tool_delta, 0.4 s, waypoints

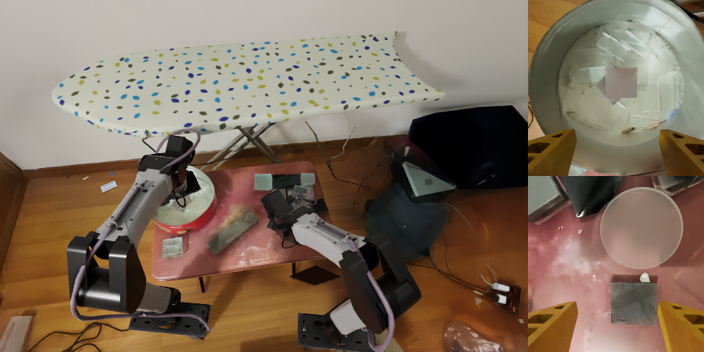R 99 821 370, 12 90 41, 89 9 -45, 61. L -241 719 438, -21 92 34, 86 1 51, 63. Camera 868, 2 82 57, 100 -2 0

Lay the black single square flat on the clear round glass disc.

R481513524491492496501 L500500500499501500499
